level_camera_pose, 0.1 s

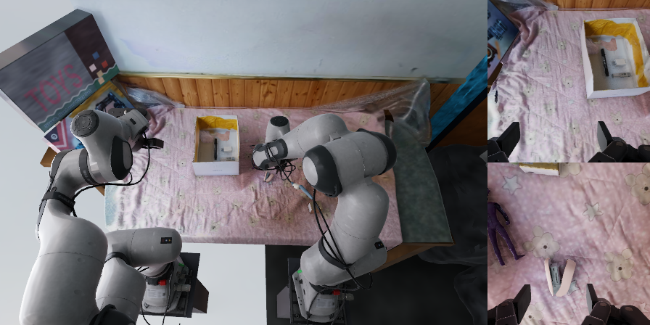R 138 1080 662, 0 100 0, 92 0 -39, 67. L -345 759 563, 5 88 47, 100 -4 -5, 89. Camera 1157, 1 84 55, 100 -1 0
R535770416500600500592500461067 L414690391505588547600496495089

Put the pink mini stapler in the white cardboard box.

R535772416500600500592500461067 L414690391506588547600496495089
